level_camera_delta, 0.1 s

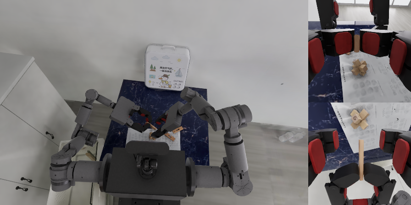R 22 1187 525, -50 87 1, -25 -14 -96, 100. L -13 1145 532, 86 42 -30, -32 -3 -95, 2. Camera 1333, 1 84 54, 100 -1 0

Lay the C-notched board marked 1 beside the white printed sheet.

R512507493499501499506 L500500500500500500498
